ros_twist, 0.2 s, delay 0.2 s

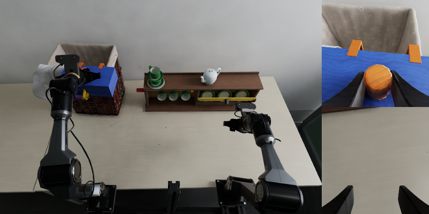R 247 -345 192, 36 -6 -93, -18 -98 0, 51. L 421 320 415, 84 5 -54, 5 -100 -2, 29. Camera -158 4 998, 55 0 -83, -3 -100 -3

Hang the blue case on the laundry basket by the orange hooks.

right_twist: {linear: {x: 0.000, y: 0.000, z: 0.000}, angular: {x: 0.00, y: 0.00, z: 0.00}}
right_gripper: {position: 0.052}
left_twist: {linear: {x: 0.005, y: 0.007, z: 0.002}, angular: {x: 0.00, y: 0.25, z: 0.01}}
left_gripper: {position: 0.000}
